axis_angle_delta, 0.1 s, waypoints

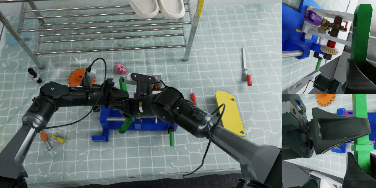R 263 34 221, 28 45 -85, 3 -89 -46, 23. L 309 44 217, 18 -85 -49, 24 -45 86, 16. Camera -8 -1 899, 43 -1 -90, -5 -100 -1

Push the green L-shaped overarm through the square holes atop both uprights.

right position: -0.2 0.0 -0.2; rotation: -0.30 0.78 0.54 0.6; gripper: 2.4
left position: 0.0 0.0 0.1; rotation: 0.75 0.60 0.29 0.2; gripper: 0.0
